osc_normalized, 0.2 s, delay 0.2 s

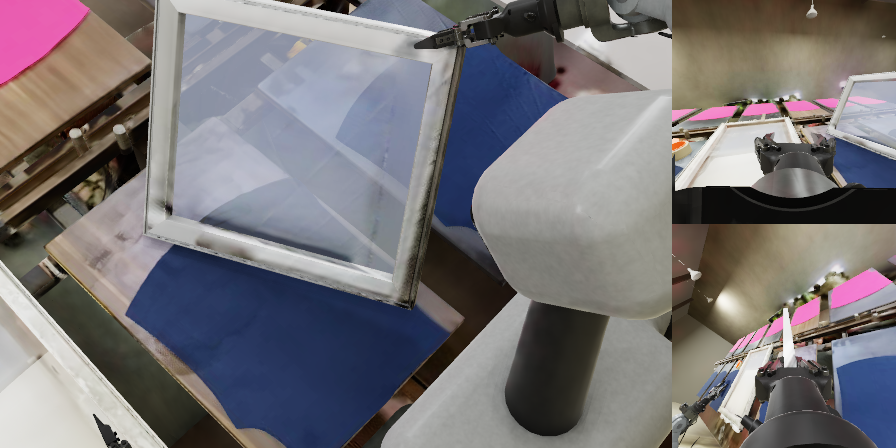R 442 -364 372, 69 59 -42, 28 -75 -59, 26. L 416 339 235, 93 -24 -27, -24 -97 0, 89. Camera -41 323 1266, 35 -37 -86, -72 -69 0

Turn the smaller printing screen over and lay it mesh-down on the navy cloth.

[0.092, 0.006, -0.168, 0.137, 0.055, -0.037, 0.66, 0.000, 0.000, 0.000, 0.000, 0.000, 0.000, -1.00]
